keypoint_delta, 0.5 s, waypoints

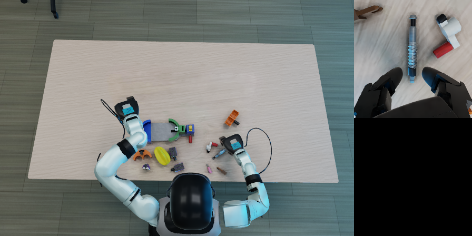R 256 1167 210, -2 100 0, -60 -1 80, 31, tips -12 62 127, -11 101 125, -47 42 56. L -166 944 298, -1 100 -1, -16 1 99, 94, tips 19 25 124, 20 136 130, 46 40 54. Camera 1200, 1 95 30, 100 -1 0

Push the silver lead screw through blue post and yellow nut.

R500524500506501496497501506t500501500i500499500 L500500500500500500500500500
